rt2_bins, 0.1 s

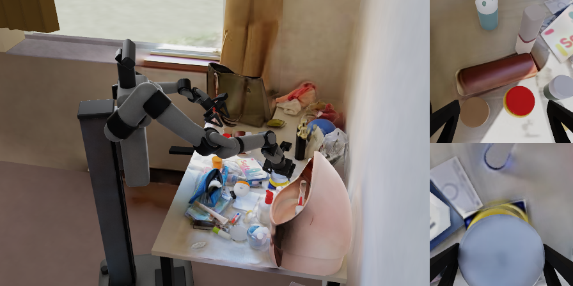R 577 -24 61, 23 33 -92, 83 -56 1, 78. L 392 347 118, 65 -37 -66, -49 -87 0, 87. Camera 97 -1530 1287, 11 82 -56, 99 -13 0

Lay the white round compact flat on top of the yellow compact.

0 129 128 125 128 128 128 64 128 128 128 128 128 128 5
